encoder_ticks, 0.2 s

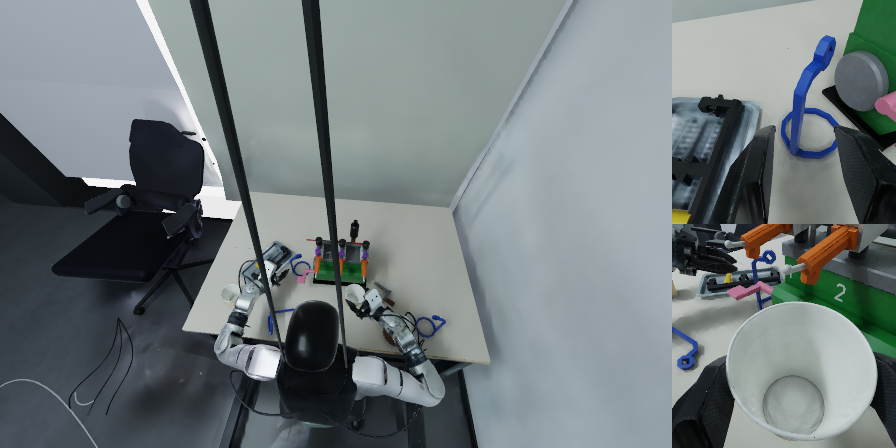R joints 1 -64 -5 -37 63 21 17, 262 -98 159, 64 73 -26, 75 -66 -2, 68. L joints -23 56 -7 4 -48 20 -22, 373 193 105, 82 -46 -33, -48 -88 2, 35. Camera -124 -46 1026, 63 4 -77, 9 -100 2
2056,1318,1996,1626,2761,2288,2241,68,1783,2689,1974,2091,1498,2281,1796,35

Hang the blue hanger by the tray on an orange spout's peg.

2056,1318,1996,1626,2761,2288,2241,67,1783,2692,1980,2088,1496,2283,1798,35
